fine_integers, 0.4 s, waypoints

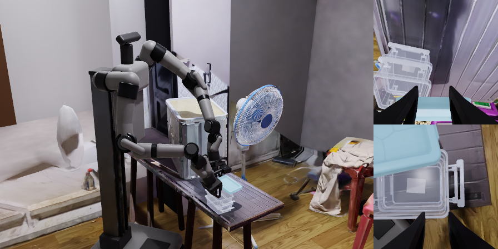R 488 -128 105, 28 34 -90, 74 -67 -2, 26. L 447 17 115, 25 -13 -96, 45 89 -1, 35. Camera 890 -1583 993, -33 88 -34, 94 35 0
48766,-12810,10540,-26260,-11646,-6035,2595,44697,1694,11501,6651,27852,-1073,3517

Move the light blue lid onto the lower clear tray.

49702,-12456,11540,-26101,-11829,-6478,2575,44767,1507,11701,6564,27965,-1113,2952
